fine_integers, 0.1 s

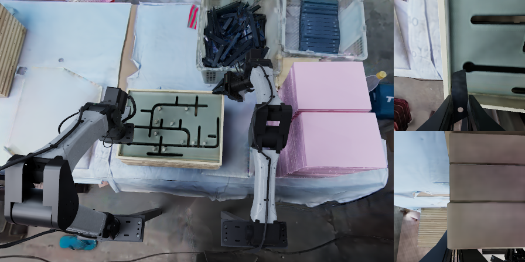R 521 -102 162, 0 76 -64, -100 -1 -1, 6. L 295 233 221, 0 14 -99, 1 -99 -14, 17. Camera 103 -48 1006, 28 2 -96, 4 -100 -1
52113,-10168,16198,-17144,16864,7826,635,29504,23277,22065,-29986,-113,66,1667

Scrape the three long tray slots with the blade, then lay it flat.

52110,-10171,16204,-17139,16871,7830,0,29954,22754,22047,-29994,171,174,0
